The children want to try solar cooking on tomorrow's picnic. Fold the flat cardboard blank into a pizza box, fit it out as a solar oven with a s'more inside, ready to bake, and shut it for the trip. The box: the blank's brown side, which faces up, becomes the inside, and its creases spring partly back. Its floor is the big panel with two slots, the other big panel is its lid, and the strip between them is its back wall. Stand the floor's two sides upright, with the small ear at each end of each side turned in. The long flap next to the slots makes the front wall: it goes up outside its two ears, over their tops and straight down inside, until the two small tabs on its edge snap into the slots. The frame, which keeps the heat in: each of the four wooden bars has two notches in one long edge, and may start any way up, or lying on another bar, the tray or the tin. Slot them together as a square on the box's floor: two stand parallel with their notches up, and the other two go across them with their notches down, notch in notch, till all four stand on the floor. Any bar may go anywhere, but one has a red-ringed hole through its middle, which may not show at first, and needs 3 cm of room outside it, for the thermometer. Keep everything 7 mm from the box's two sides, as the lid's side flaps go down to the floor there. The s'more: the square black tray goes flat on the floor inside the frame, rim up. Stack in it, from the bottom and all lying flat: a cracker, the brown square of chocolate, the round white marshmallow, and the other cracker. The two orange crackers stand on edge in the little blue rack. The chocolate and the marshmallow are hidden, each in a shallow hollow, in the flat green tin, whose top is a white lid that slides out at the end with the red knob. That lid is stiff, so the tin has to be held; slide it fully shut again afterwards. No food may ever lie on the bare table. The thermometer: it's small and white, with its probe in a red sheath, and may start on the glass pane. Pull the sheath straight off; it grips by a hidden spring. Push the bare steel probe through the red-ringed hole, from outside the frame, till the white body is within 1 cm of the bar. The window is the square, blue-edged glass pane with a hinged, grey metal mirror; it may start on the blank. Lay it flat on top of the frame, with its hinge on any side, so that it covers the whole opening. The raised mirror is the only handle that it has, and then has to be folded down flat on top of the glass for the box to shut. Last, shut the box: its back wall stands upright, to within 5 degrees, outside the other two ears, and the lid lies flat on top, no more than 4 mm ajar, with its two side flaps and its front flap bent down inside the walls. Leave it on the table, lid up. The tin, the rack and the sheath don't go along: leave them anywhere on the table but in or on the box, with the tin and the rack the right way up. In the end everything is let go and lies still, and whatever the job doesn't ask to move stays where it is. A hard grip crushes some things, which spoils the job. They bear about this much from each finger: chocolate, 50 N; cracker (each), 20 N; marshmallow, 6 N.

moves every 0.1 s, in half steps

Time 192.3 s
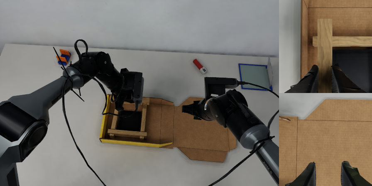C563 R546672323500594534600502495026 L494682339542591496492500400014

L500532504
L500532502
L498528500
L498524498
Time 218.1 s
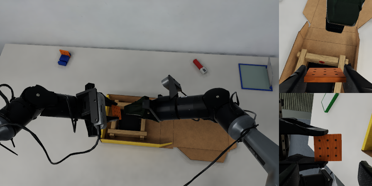C563 R492653314412545511546587514060 L482656316574565517514510402038

L502496496
hold
hold
hold
R480508505500498498500
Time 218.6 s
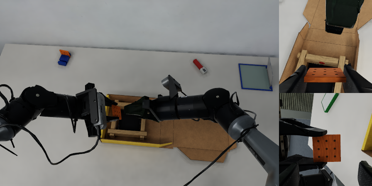C563 R492653314412545511546587514060 L482655316574565518514510402038

R465514510500496496500
R463514512500496494500
R467510518
R473510518
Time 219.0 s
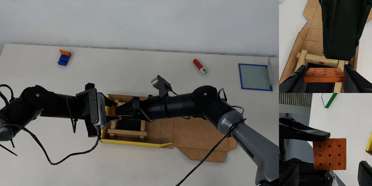C563 R486655314412546507547587515060 L482655316574565517514510402038

R479512515
R485508515
R487504515
R487504515
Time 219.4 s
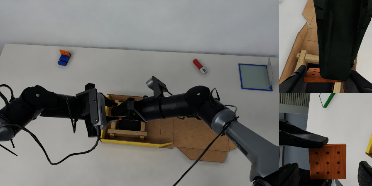C563 R483657314412548506548587514060 L482655316574565517514510401038

R485504515
R485504515
R487502515
R493500514
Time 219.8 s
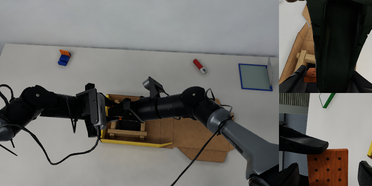C563 R481659315412548507548587514060 L482655316574565517514510401038

R497498512
R499498512
R499496512
R501496512
R501498512
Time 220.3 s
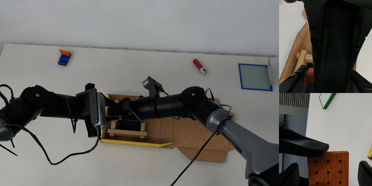C563 R480659315412548507548587514060 L482655316574565517514510401038

R501498510
R500498506
hold
hold
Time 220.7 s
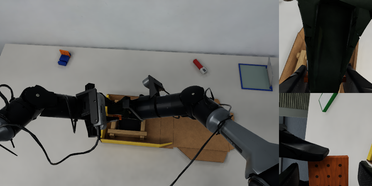C563 R480658316413548509549586515060 L482655316574565517514510401038

hold
R500500500500498500495
R500500500500498500495
R500500500500498500494
R500502498500498500494
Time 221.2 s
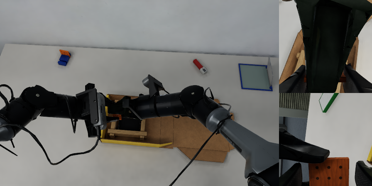C563 R480658317413548509549586515053 L482655316574565517514510401038

R500500498500498500494
R500500498500498500494
R502500498500500500494
R500500496498498500494
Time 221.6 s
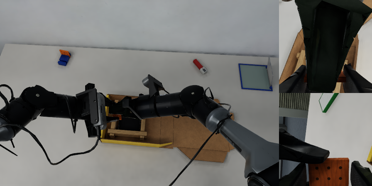C563 R480658317413548509549586515045 L482655316574565517514510401038

R500500496500498500494
R500500496500500500494
R500500498500500500494
R502500500500500500495
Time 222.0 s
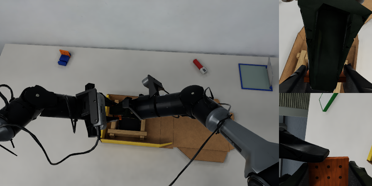C563 R480658317413548508548586515038 L482655316574565517514510401038

hold
hold
R500500498500500500507
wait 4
L500500500500500502515
L500500500500500502515
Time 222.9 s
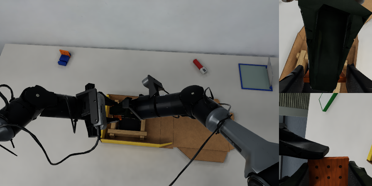C563 R480659316413548508549586515037 L482655316574565517514510401048

L500500502500500500509
hold
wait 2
L484488499
L470474496
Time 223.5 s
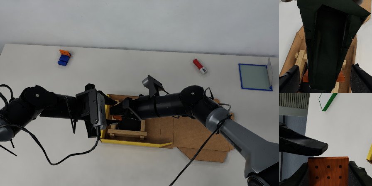C563 R480659316413548508549586515037 L481655315574565516514509401052

L457464493
L455458491
L470468494
L486482499
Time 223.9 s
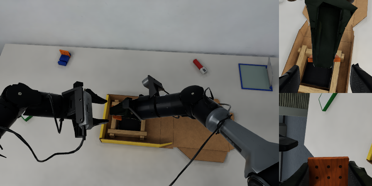C563 R480659316413548508549586515037 L475650314575565516513510401052

L494492502
L496494504
L498492504
L498494502
L498494502
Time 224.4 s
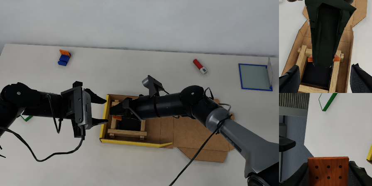C563 R480659316413548508549586515037 L475649314575565516513510401052

L498496502
hold
hold
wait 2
R530506496498498496500 L488512501492490507500
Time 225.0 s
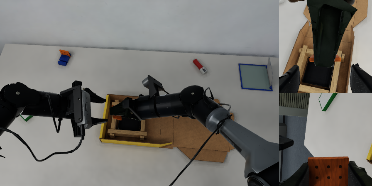C563 R480659316413548508549586515037 L474649314574565517514509401052

R557512490494496494500 L476522502485482511500
R567514486493496492500 L470526504483478511500
R549530477487490481500 L462532506481472515500
R526544470480486471500 L454540507479466517500
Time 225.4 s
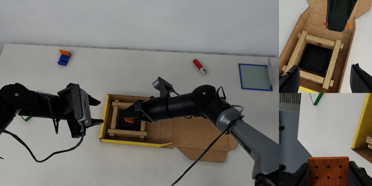C563 R489660315415552505552584514037 L471651314569570517522502403052

R510554469474486464500 L446544506475460518500
R502562474473486462500 L440546508475456518500
R496568476475488458500 L438544508479454517500
R499568482477490453500 L439542510481454517500
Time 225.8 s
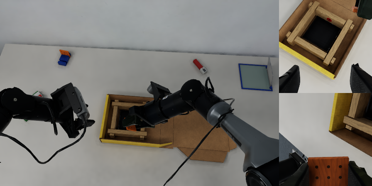C563 R490668311427568492567574508037 L462657315557579521544493410052

R501566490483496451500 L439538510483454517500
R506564498487498451500 L437536510485452517500
R508562505493502450500 L435532510487452515500
R509558513497506450500 L435530510489450515500
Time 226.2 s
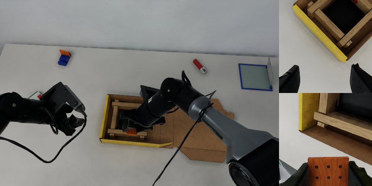C563 R490678310447584485584554506037 L452662316543586526566490425052

R509554521503510450500 L435526512491450513500
R508550530507512451500 L435524512493450512500
R506544538513514453500 L433520512497450512500
R505538542517516455500 L435516512499452510500
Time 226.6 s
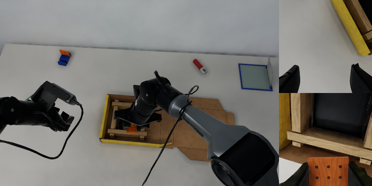C563 R491685315473596492596528503037 L440665318527591532586493450052

R504526530512512469500 L454512509501466508500
R502522532514512473500 L476510508502482504500
R500518532516512475500 L490508505502494502500
R496516534519512477500 L496506502
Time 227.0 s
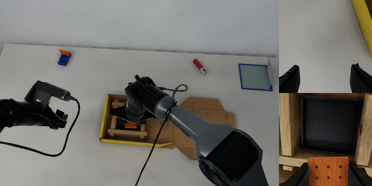C563 R490688320487599502599513499037 L436666318521591535591494460052

R496514530517512481500 L498506502
R496512526515510485500 L498506502
R497510522513508487500 L498506502
R495508522511508489500 L498504502
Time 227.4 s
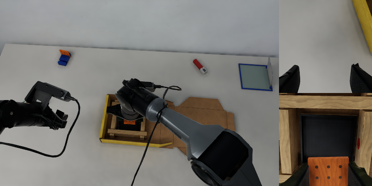C563 R489688323494599511600506495037 L435666319521591535592495460052

R495508522511508489500
R495508520511508489500
R497508514509506489500
R499508510506504494500
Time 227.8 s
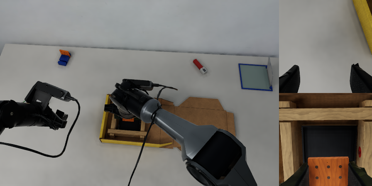C563 R489688326499599516600503492037 L435666319521591536592495460052

R500508506
R500508504
R500508504
R500508504
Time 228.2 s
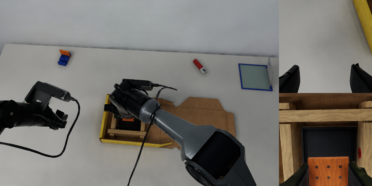C563 R489689326499599517600502492037 L435666319521591536591495460052

R500506504
hold
hold
hold
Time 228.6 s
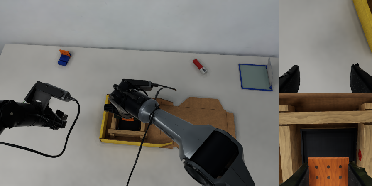C563 R489689327500598517600501491037 L435666319521591536591495460052

hold
R500524500
R500542500
R500548500
R500548500
